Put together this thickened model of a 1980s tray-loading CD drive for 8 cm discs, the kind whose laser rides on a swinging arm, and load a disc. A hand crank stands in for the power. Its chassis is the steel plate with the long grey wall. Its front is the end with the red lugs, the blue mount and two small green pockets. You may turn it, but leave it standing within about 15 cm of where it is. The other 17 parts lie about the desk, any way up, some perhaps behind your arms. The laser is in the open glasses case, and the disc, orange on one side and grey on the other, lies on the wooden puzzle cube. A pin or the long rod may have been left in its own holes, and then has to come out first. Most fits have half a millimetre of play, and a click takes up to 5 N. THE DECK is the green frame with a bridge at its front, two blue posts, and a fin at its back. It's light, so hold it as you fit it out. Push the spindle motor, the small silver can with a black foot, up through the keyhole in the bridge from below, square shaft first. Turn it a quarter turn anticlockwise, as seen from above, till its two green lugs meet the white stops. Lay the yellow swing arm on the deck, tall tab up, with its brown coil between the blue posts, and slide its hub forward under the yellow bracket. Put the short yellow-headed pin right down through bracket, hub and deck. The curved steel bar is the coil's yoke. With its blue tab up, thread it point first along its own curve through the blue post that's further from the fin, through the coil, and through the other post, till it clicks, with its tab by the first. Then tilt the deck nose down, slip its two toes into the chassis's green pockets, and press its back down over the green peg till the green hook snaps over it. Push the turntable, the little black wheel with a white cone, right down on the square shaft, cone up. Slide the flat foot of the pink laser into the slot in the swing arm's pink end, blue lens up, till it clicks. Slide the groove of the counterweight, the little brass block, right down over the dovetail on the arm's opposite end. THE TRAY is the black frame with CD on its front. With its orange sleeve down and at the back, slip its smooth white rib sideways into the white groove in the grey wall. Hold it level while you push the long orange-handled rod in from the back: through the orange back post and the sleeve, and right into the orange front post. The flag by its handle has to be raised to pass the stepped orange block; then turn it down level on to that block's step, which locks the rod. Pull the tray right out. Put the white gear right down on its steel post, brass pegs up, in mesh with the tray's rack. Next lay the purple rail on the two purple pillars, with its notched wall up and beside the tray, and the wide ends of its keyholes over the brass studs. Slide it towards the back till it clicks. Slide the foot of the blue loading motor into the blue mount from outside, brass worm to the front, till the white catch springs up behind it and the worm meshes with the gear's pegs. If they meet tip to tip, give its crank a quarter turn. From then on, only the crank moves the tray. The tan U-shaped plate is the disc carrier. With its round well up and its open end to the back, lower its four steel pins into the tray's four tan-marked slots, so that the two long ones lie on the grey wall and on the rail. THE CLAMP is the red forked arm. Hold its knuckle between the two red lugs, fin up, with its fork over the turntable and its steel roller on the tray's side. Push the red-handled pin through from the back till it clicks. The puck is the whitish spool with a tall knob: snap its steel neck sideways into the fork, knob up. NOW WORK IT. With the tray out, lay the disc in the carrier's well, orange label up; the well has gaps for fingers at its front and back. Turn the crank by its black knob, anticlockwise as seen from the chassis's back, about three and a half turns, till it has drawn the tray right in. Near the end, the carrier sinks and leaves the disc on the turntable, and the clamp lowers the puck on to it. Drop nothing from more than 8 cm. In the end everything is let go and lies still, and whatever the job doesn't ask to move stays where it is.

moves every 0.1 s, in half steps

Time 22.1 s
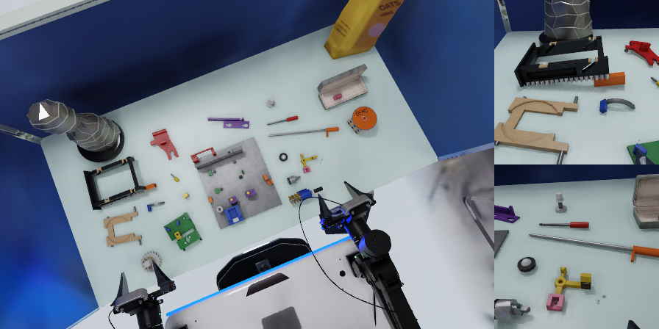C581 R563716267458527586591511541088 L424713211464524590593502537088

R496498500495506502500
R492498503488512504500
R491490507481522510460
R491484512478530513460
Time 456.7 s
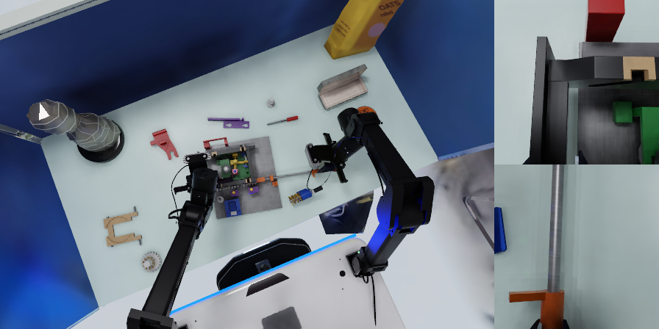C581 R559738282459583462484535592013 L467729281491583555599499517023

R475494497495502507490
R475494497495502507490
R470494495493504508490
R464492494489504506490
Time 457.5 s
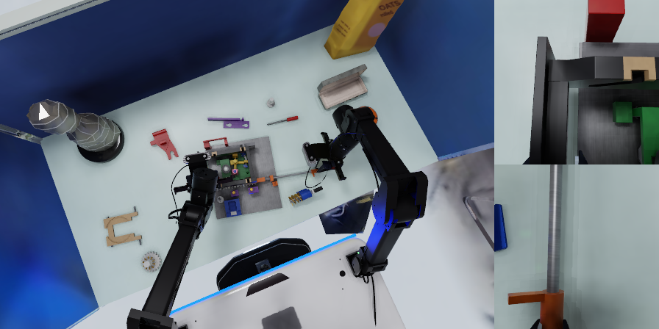C581 R559738283465583456484541590012 L467729281491583555598499517023

R442490490487508516490
R436490488486510518490
R430490488486510520490
R500500500500500500490
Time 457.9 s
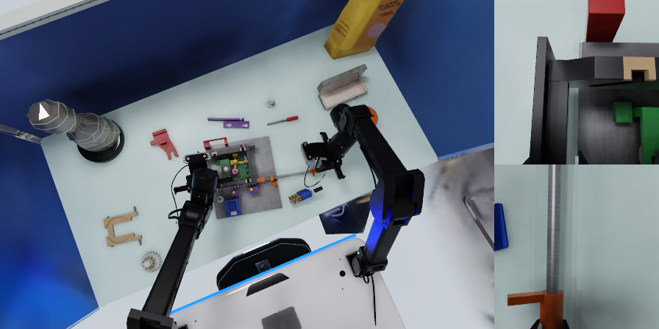C581 R559738283468583454485544589012 L467729281491583555598499517023

R500500500500500500490
R496500499
R496500499
R496500499
R492500499502502507490
R490498498506504513490
R490498498510506519490
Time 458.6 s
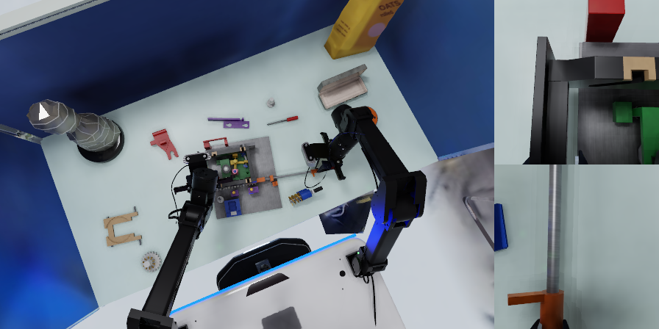C581 R559738282465583457484540590012 L467729281491583555599499517023

R489498500513506522490
R483498500506506517490
R478498500498504510490
R472496500495504509490
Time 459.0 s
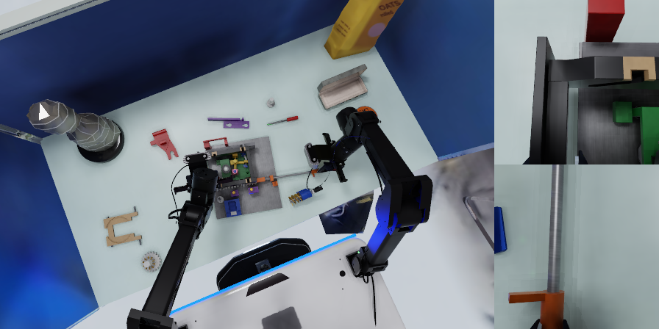C581 R559738282460583460484536592013 L467729281491583555599499517023

R471496497494504510490
R465496497494504510490
R459496495492504510490
R455496495490504509490
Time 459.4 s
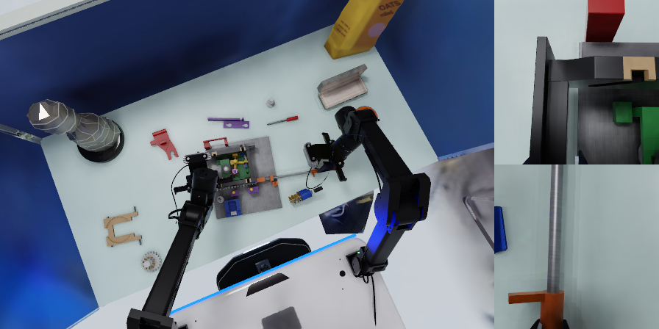C581 R559738282462583459484538591013 L467729281491583555599499517023

R449496493487506512490
R443494493486506514490
R437494491485508516490
R500500500500500500490
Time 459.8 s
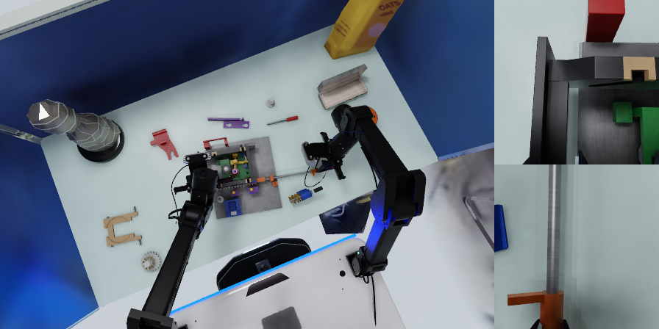C581 R558738283466582455485543589012 L467729281491583555598499517023

R500500500500500500490
hold
R496502499
R494500500503502508490
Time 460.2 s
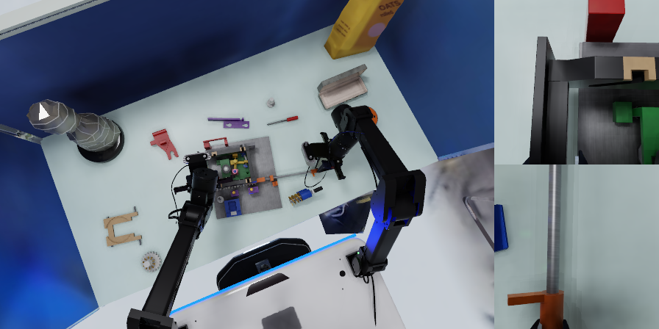C581 R558738283466583455485542589012 L467729281491583555598499517023

R492498499508504512490
R491498501511506515490
R493496502512506518490
R487496501505506515490
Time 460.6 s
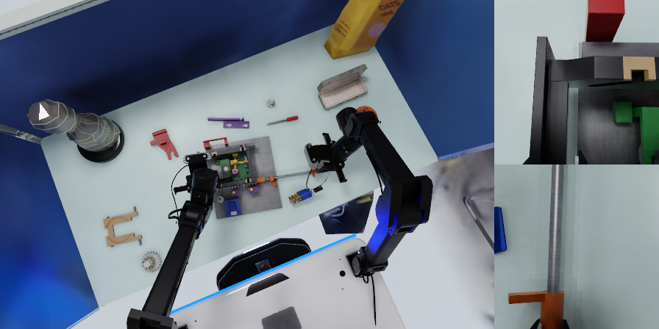C581 R559738282460583461484536592013 L467729281491583555599499517023

R480496503498504510490
R474494501495504509490
R474494501495504509490
R468494498493504508490
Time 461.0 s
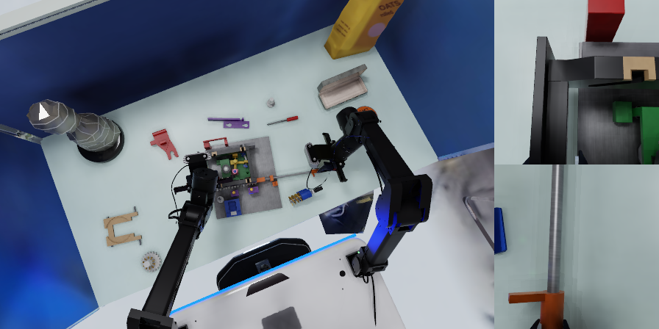C581 R558738282460582460484537592013 L467729281491583555599499517023

R462494498491504507490
R457492496490504509490
R452492496489506511490
R446492494489506513490
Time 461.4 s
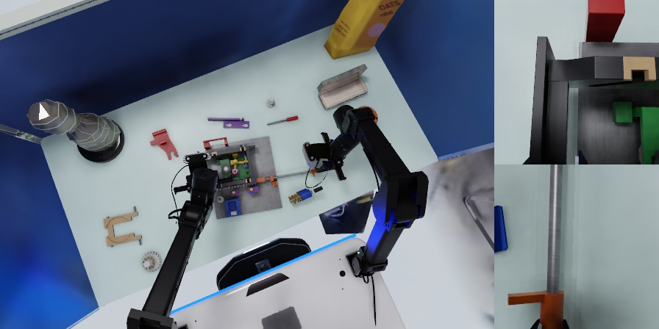C581 R558738283464583456484541590012 L467729281491583555599499517023

R440492494486508514490
R440490494489508517490
R435490492488510519490
R500500500500500500490
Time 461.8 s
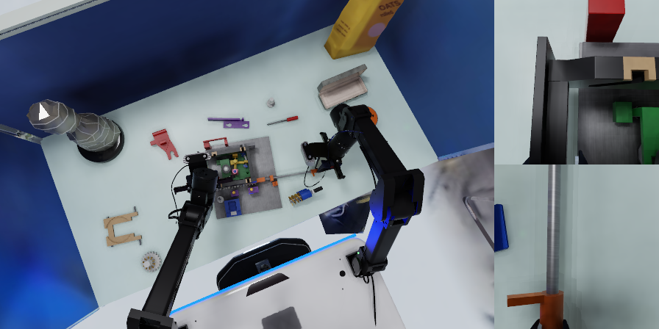C581 R558738283468582454485544589012 L467729281491583555599499517023

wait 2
R496500499
hold
R494500500503502508490
R492498499506504511490
R492498499511506517490
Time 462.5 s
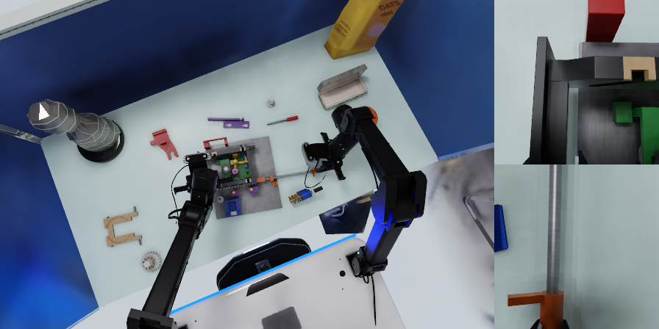C581 R558738282465583457484540590012 L467729281491583555599499517023

R491496501514506520490
R486496499507506516490
R481496499500504511490
R475496499496504509490
